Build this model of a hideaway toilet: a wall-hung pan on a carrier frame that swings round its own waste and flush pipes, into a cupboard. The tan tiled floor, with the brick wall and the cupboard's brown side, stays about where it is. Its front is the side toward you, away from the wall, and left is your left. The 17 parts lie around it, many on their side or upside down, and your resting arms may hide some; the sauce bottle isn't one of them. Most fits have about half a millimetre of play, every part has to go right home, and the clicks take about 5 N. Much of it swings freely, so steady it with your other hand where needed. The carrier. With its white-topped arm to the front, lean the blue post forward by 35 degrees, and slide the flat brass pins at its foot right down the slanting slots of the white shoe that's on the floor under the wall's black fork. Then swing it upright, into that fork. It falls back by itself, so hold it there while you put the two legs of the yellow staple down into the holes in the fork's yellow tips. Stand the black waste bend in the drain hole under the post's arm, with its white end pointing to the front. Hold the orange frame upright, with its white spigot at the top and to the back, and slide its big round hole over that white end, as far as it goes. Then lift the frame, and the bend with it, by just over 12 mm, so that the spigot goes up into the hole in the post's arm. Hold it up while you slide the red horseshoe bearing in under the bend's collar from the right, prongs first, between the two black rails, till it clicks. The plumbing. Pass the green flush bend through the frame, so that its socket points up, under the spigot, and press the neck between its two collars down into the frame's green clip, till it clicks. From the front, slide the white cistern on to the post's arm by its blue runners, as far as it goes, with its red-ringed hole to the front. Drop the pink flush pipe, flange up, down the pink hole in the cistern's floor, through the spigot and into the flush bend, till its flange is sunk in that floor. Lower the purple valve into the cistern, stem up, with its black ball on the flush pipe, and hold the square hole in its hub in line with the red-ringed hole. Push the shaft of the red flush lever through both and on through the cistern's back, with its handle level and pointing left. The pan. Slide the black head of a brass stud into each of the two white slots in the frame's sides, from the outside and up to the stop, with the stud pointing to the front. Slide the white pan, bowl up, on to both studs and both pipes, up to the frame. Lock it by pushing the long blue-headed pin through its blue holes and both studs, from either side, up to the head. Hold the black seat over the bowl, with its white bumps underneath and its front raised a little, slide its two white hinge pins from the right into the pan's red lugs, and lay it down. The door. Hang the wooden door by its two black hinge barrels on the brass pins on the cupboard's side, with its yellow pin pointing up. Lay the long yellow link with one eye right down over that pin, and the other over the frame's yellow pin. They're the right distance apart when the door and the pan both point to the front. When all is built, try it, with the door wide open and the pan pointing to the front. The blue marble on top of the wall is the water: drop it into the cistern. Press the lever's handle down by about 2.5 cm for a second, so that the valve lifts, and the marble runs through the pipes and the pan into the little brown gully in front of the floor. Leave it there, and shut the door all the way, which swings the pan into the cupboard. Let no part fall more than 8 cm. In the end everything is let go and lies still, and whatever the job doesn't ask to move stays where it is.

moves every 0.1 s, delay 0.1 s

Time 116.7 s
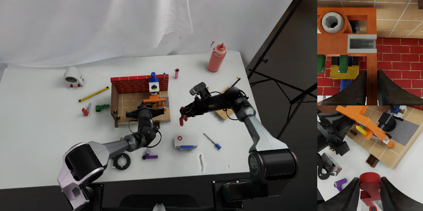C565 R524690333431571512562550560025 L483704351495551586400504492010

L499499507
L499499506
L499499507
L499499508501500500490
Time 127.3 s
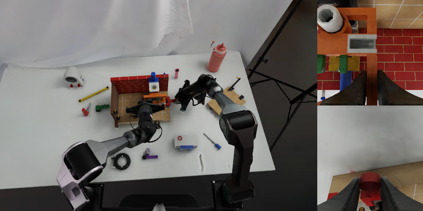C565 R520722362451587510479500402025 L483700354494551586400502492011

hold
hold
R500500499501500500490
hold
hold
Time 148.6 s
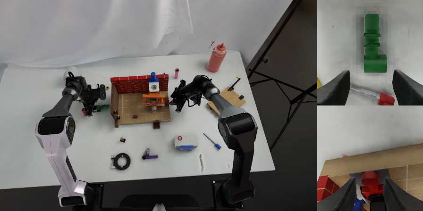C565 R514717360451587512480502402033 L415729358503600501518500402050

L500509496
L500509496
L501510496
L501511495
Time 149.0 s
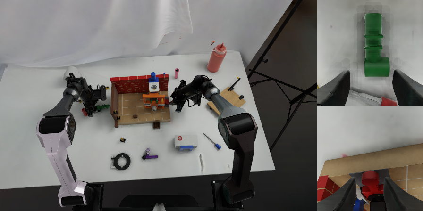C565 R514717360451587512480502402033 L415731358503600501518501402050

L501511495
L501508495
L501505496
L501503496498501500460
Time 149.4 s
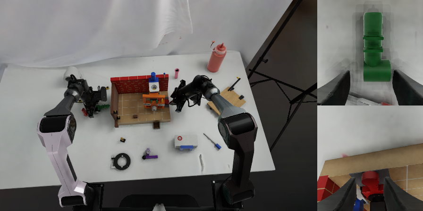C565 R514717360451587512480502402033 L415733358502600501518500402050

L501503496498501500460
L501502496498501500464
L501502497499501500474
L501502497499501500474
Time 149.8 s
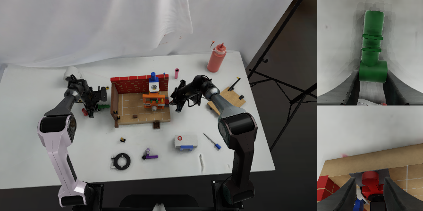C565 R514717360451587512480502402033 L415734358502600501518500402027

L501502497499501500474
L501502497
L501501498
L501501498
L501501498
L501501498
L501501498
L500501498
L500501498
L500501498
L500501498
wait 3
L500492499
L500483500
L500476500
L500470504
L499472510505500500490
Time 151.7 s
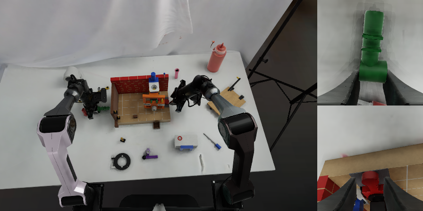C565 R514717360451587512480502402033 L415732354503600495518495402027

L499477513506500501490
L499483513506499501490
L499485512506499500490
L498485512506499500490
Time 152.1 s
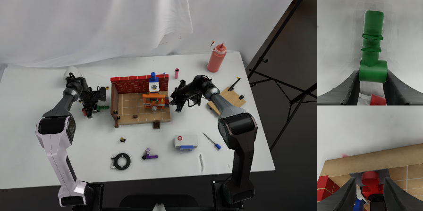C565 R514717360451587512480502402033 L416730354503600495517495402027

L498485512506499501490
L498488511505499501490
L498492508503499500490
L499497504
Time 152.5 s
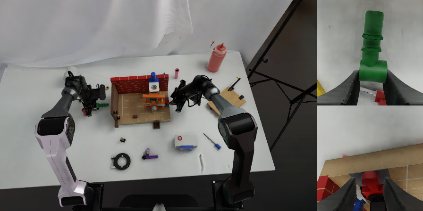C565 R514717360451587512480502402033 L416726357503600499517499401027

hold
hold
hold
L499489502504500500490
L500477504508500500490
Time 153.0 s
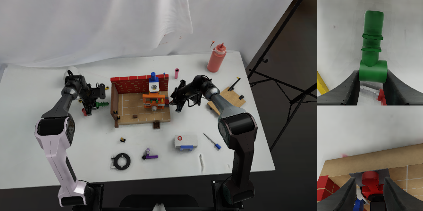C565 R514717360451587512480502402033 L415725358503600501517500401027

L501466505512500500490
L501461505514500500490
L501468504513500500490
L502467503513500500490
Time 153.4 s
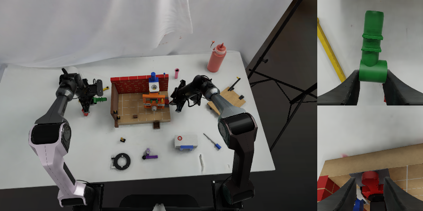C565 R514717360451587512480502402033 L415714359502599514517513402027

L503465501514501500490
L504464501514501499490
L509463501516501498490
L514462501517502497490
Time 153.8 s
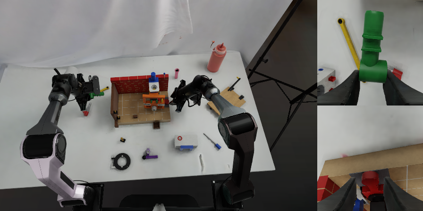C565 R514717360451587512480502402033 L416701360501596529517529406027

L515467501515502497490
L524471503514503496490
L532475504514504494490
L535478504513504493490
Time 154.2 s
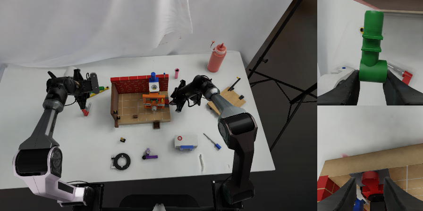C565 R514717360451587512480502402033 L420689361504589545517544412027

L539482505512503491490
L542485505511503490490
L545486505511503489490
L546487504510503488490
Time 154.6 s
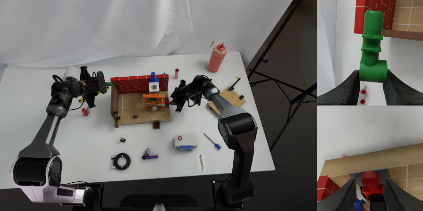C565 R514717360451587512480502402033 L432682362514581556517554418027

L546487503509503487490
L546487502509502487490
L546487500508502487490
L546487498508501486490
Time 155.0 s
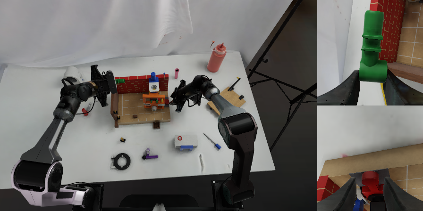C565 R514717360451587512480502402033 L447678363526573563521560423027

L545486497508501485490
L544485495507500485490
L543484493507500485490
L542484492506500485490
